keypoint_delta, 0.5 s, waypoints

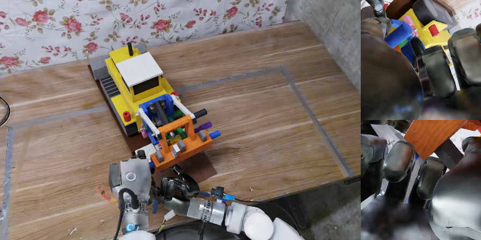R -55 759 365, -49 -1 87, 87 2 49, 29, tips 51 -134 243, 53 -173 242, 48 -134 149, 70 -130 139, 78 -143 115. L -93 718 335, -2 82 57, -45 -52 73, 32, tips -26 136 239, -26 176 239, -7 147 143, 14 148 139, 24 161 123. Camera 893, 0 83 56, 100 0 0

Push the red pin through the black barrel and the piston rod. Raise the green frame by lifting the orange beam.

R561504471493492495500480500t500500500i500501500r500500500 L494443494514509495521505485t500500500i500500500m500500500
